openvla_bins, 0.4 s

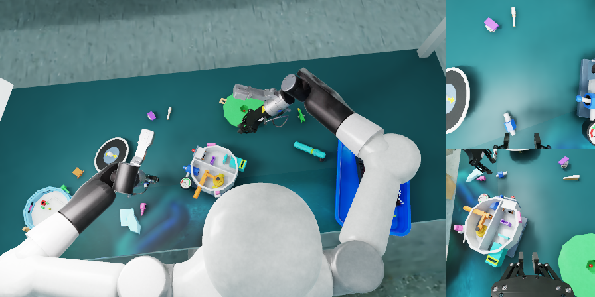R 65 -72 1183, -63 42 65, 1 -83 55, 16. L -269 102 1210, 4 6 100, 97 24 -5, 43. Camera 1260, -1 -36 -93

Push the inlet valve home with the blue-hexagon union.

128 128 128 128 128 128 57 113 135 133 121 114 73 162
